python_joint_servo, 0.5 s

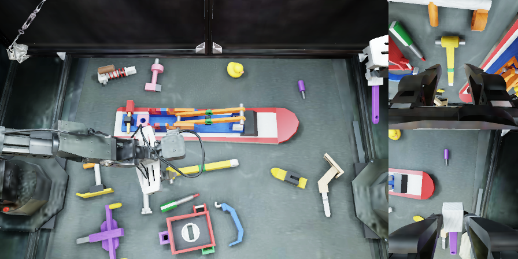R joints -58 -29 17 0 89 26, 203 -329 289, 21 10 -97, 13 -99 -7, 23. L joints 9 -1 42 4 19 -6, 64 89 66, 9 -50 -86, 98 20 -1, 36. Camera -127 -7 849, 35 5 -94, 3 -100 -4
right.servo_j([-1.011, -0.506, 0.292, -0.003, 1.545, 0.452])
right.gripper.move(0.023)
left.servo_j([0.154, -0.025, 0.729, 0.063, 0.333, -0.105])
left.gripper.move(0.036)

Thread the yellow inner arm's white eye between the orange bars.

right.servo_j([-1.011, -0.495, 0.293, -0.006, 1.545, 0.453])
right.gripper.move(0.000)
left.servo_j([0.143, 0.027, 0.726, 0.075, 0.279, -0.123])
left.gripper.move(0.037)
